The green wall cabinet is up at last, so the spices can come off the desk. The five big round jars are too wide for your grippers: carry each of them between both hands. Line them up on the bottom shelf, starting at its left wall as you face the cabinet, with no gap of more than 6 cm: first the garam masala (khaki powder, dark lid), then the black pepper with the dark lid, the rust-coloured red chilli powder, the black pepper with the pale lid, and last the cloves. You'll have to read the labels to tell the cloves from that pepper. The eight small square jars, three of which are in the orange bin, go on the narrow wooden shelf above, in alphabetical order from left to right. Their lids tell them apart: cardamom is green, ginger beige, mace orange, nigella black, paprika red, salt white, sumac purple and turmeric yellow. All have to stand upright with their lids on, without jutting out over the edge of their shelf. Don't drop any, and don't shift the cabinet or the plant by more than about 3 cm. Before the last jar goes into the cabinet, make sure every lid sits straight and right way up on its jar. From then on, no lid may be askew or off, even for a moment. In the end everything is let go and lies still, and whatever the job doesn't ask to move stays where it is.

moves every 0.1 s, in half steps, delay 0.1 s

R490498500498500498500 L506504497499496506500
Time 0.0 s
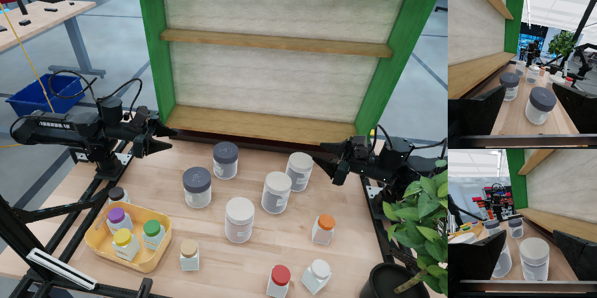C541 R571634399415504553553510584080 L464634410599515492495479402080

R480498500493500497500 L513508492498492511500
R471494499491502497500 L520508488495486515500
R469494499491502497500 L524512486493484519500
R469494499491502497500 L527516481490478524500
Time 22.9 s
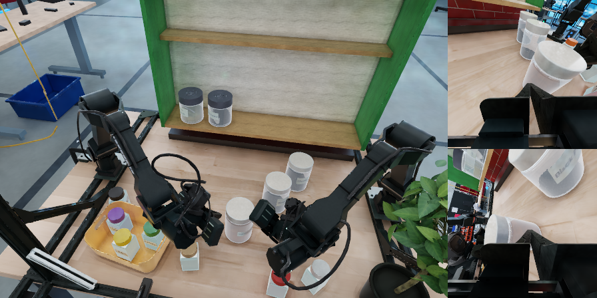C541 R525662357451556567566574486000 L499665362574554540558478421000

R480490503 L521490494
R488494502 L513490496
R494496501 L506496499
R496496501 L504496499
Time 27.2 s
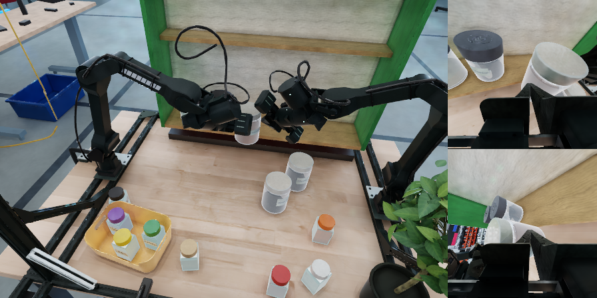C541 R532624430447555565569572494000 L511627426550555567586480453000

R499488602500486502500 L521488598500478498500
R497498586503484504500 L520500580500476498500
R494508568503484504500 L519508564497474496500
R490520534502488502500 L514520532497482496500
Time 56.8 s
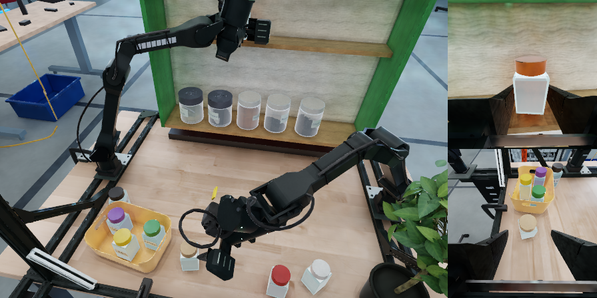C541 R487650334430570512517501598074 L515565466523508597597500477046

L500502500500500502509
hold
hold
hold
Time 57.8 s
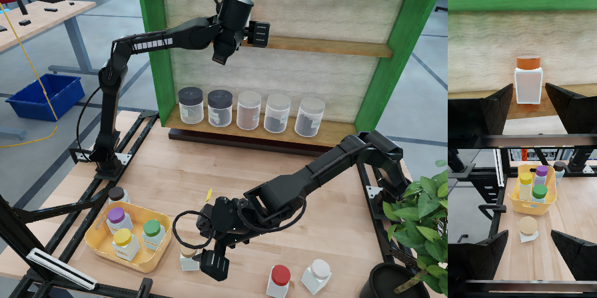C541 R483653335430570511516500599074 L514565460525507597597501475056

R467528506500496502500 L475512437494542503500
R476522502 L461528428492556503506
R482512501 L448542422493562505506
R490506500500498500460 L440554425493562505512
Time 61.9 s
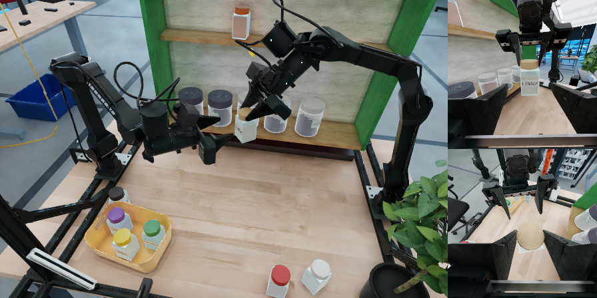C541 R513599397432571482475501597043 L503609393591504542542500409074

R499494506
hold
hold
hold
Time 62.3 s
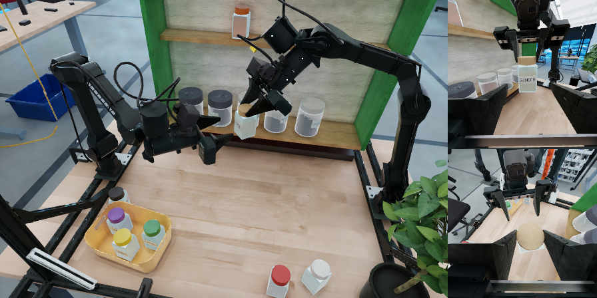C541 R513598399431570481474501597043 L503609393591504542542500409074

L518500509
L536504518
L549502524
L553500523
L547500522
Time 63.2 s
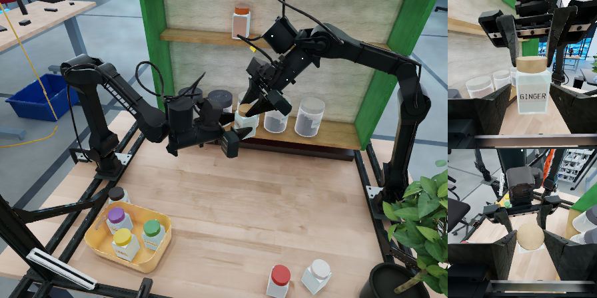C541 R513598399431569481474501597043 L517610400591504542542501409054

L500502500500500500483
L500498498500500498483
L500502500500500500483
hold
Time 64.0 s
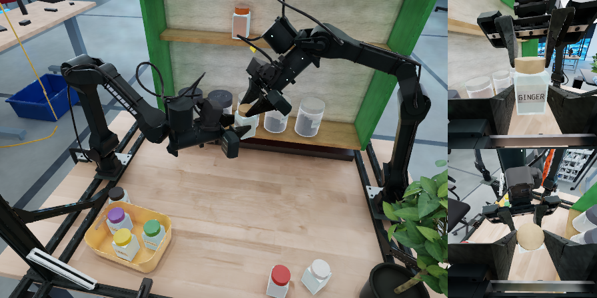C541 R513598399431570481474501597045 L517610400591504542542501409044

R500500500500500500519
hold
R515490505
R530474507
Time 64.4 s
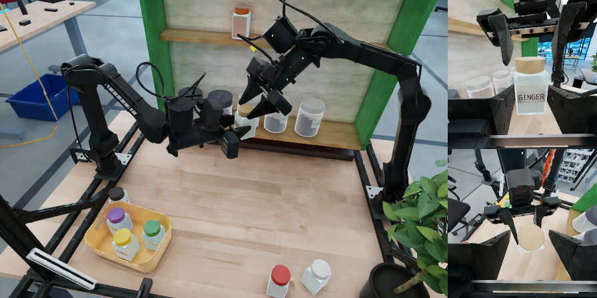C541 R513597399431569481474501597066 L517610400591504542542501409044

R538464508502494500500
R539462505502488502500
R541472493501474504500 L492496503500490502490
R541482481499462506500 L487492504501482504490
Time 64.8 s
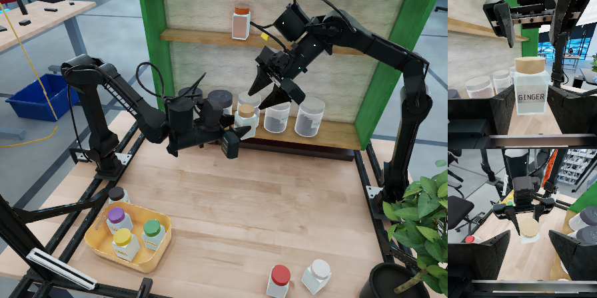C541 R521590400431569477469500595066 L517610400590505543543501410044

R541502458499450508500 L477478518499470504490
R541518442497444509500 L471468529499464504490
R535542423497442507500 L467456546501462504490
R532556415495442505500 L467446555501464504490
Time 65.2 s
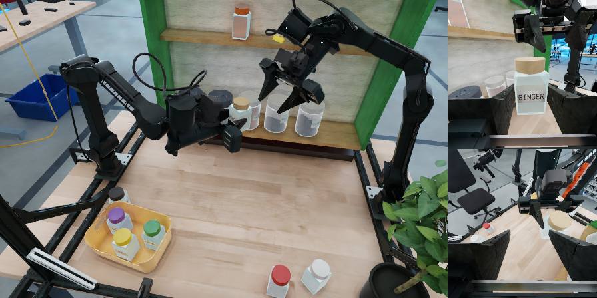C541 R529591391439564453438499579066 L512605404580507560560503420044

R529566412496446503500 L470440560500468502490
R528570416496450501500 L470440558500470502490
R526572418498452500505 L472440558502474500490
R525572421498454500505 L472442560502474500490
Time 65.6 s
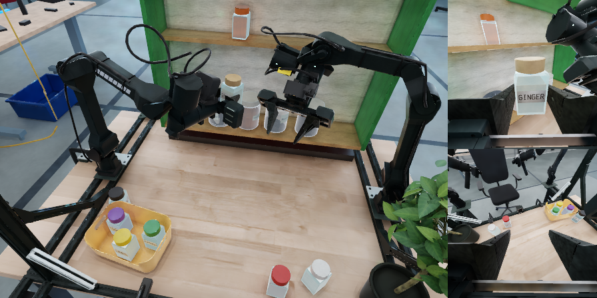C541 R535604374460561432414500551067 L507593415565507576576505435044

R525574421500456500500 L474442559502476500490
R525576421500456500500 L474442559502478500490
R525576423502456500500 L474442559500478498490
R525578425504454499500 L474442559500478498490
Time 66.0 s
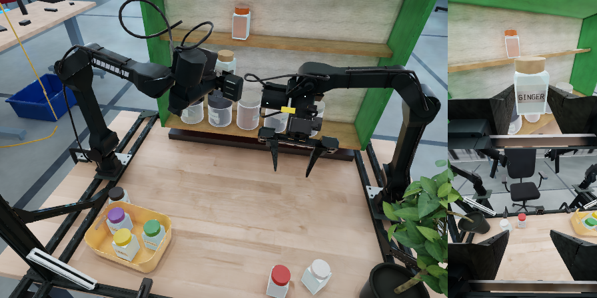C541 R541618358482560422402500522070 L502582428551505586585506448044

R526578426506454499500 L474442561502480498490
R528578428506454499500 L476444561502482498490
R530578428508450501500 L476446561502482498490
R532578427511448502500 L476446563499482496490
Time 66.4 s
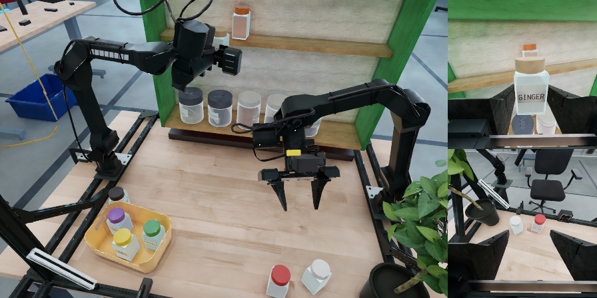C541 R546634343508562422401500490070 L498570440539504592592505460044

R529568436511452502500 L484458558499486494490
R527560445511454504500 L487466553499488496490
R518542464509466505500 L496482537499492496490
R512528478507474505500 L497488527499494496490
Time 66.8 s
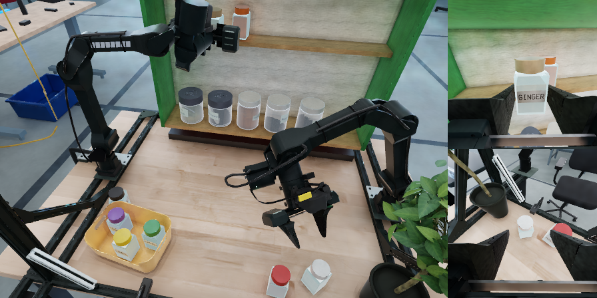C541 R552647331531568433409500458070 L495562452530504595595502470044

R505512491504488501500 L498496514
R501504496 L501498504
hold
hold
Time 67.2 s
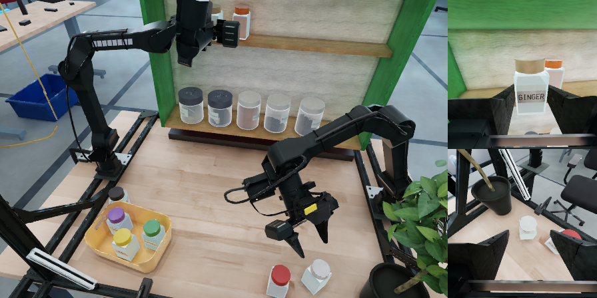C541 R554649329536569437413500450070 L494561454528504596596500472044

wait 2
L501500520
L503502538500498500490
L504504556500494500490
L507500562500494500490
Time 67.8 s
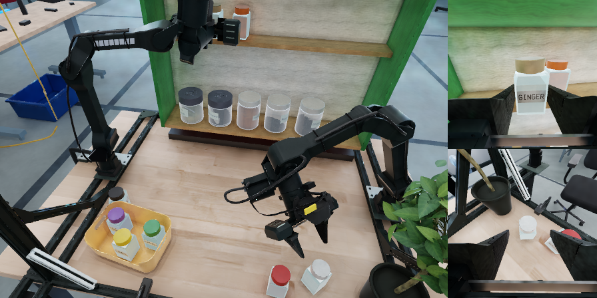C541 R553649329536570438413500450070 L495562459527504596596500473044

L507506554500494500490
L507508541
L506514521
L500516510
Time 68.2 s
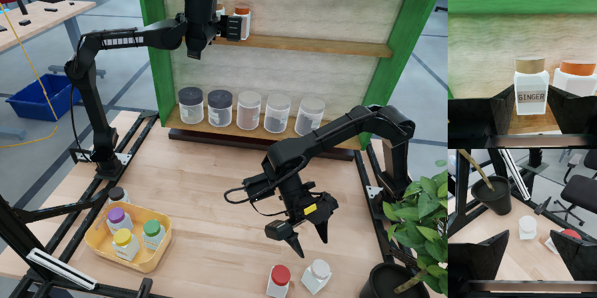C541 R553649329536570438413500450070 L496563469524504597597500476044

L502512500500500500514
L500504500500498500512
L500502500500498500510
hold
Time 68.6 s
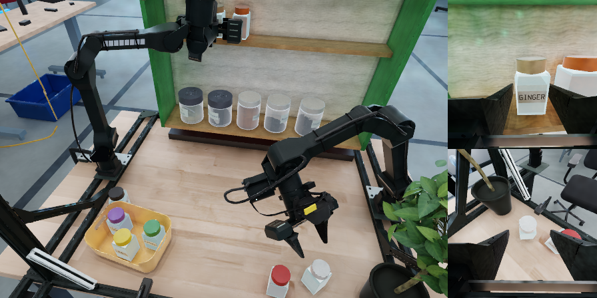C541 R553649329536570438413500450070 L496565470523504597597500477055

hold
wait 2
R503508493 L495502485
R508516486 L493500469
R512528476500496502500 L488500457498504500500
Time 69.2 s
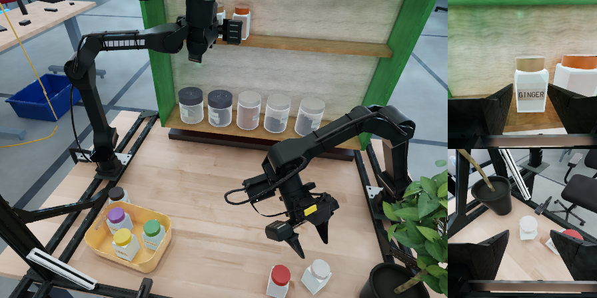C541 R554650328536570438413500450070 L496565468523504597597501477055

R515534471 L488500453498508500500
R515534471500496500500 L483512438496528503500
R515532471500496500500 L476524423494546503500
R510524478 L467544414495560505509
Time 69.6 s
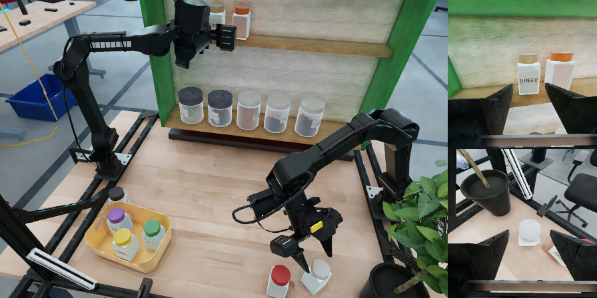C541 R557657323537570439415500448070 L493566457535506594594501465055

R508518486498498500500 L462556413496566503509
R503508493498498500460 L459566416498568502515
R504504497500498500460 L459572416498568502510
R502502500500500500468 L460572422499564504507
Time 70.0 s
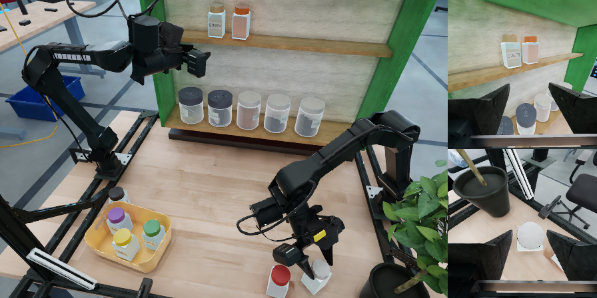C541 R558660320538570439415499447051 L484578439572510568568501427070

R500500498500500500484 L463572425497560505500
R500500500500500500484 L468566431497554507500
R500502500500500500484 L473562436497548509500
L482546452497536509500
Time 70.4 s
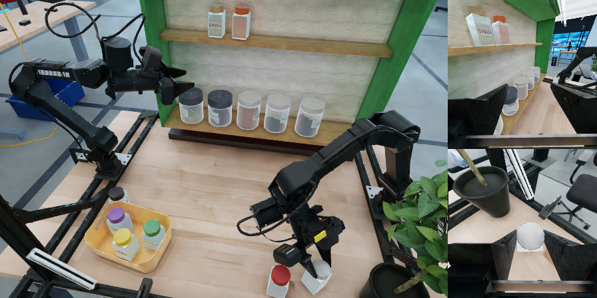C541 R558660320538570439415499447043 L477592424593515534534501406074

L488532466499526506500
L493514483500512502500
L497506494
hold
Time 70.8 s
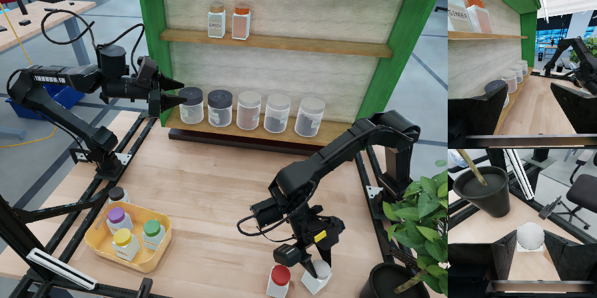C541 R558660320538570439415499447043 L474597418596519520520501402074

hold
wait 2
R500488500
R500478500
R496464503497512496490
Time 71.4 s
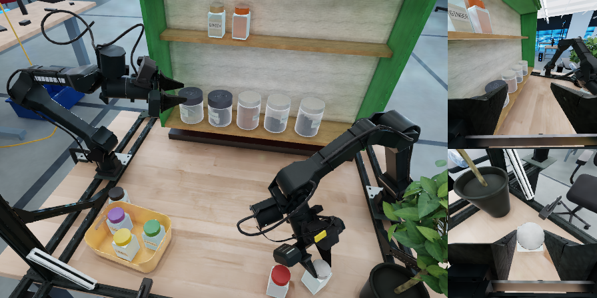C541 R559659320538570439415500447043 L474597418596519520520501402074

R495456507494524491490
R481454522492542487490
R469454534491554485490
R448462554492562487490
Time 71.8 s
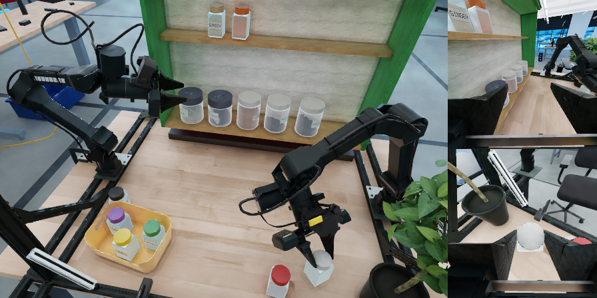C541 R556651323529565430406505465043 L474597418596519520520501402074

R432470567490564490490
R422486575493562495490
R415496574496560501490
R412508568501556504490
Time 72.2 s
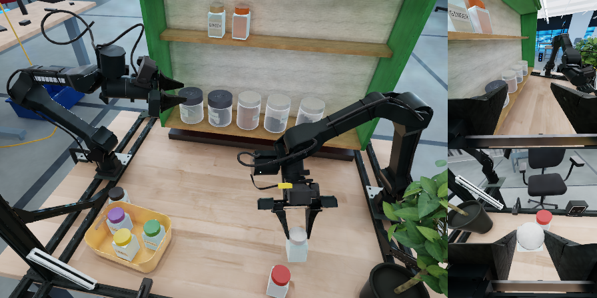C541 R543647336500561421401510508043 L474597418596519520520501402074

R410514566505554503490
R415524558509550505490
R420532551511550506490
R443540532513542504490
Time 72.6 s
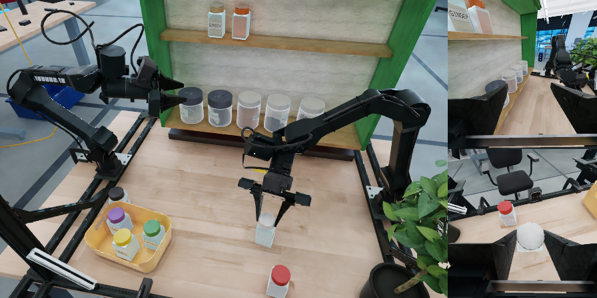C541 R526651349470565430410506544043 L474597418596519520520501402074

R463538519515534503490
R485532505508518501490
R494524503502506500490
R498512500500500500534
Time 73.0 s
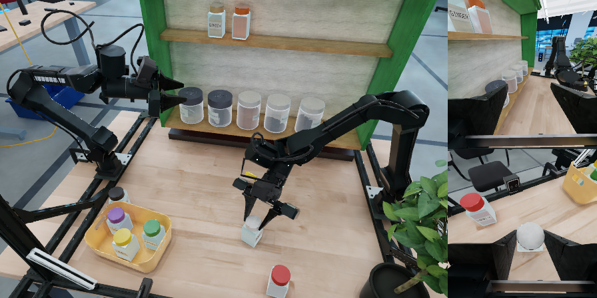C541 R519659352457570443421501561043 L474597418596519520520501402074

R498504500500500502534
R500502500500500500526
R500500502500500500507
hold
